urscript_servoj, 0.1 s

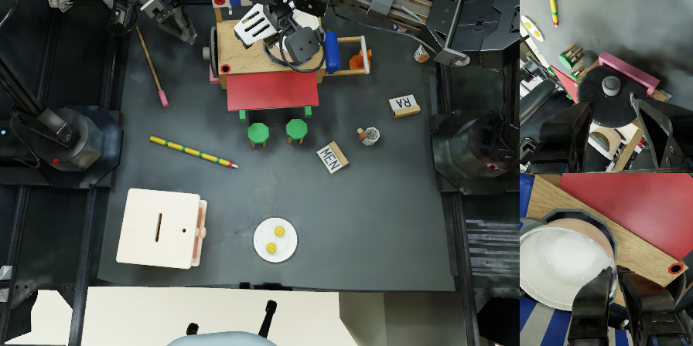R joints -21 34 -37 -3 92 -147, 192 16 172, 5 -2 -100, -60 80 -5, 4. L joints 67 14 20 135 -81 70, 235 196 127, -52 -54 -66, 77 5 -64, 39. Camera -239 26 818, 22 1 -97, 2 -100 -1
servoj([-0.3650, 0.5949, -0.6375, -0.0474, 1.6106, -2.5605]) # right
rq_move(239) # right
servoj([1.1650, 0.2528, 0.3415, 2.3528, -1.4217, 1.2183]) # left
rq_move(90) # left

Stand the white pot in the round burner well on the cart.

servoj([-0.3631, 0.6222, -0.6215, -0.0569, 1.5923, -2.5578]) # right
rq_move(255) # right
rq_move(86) # left
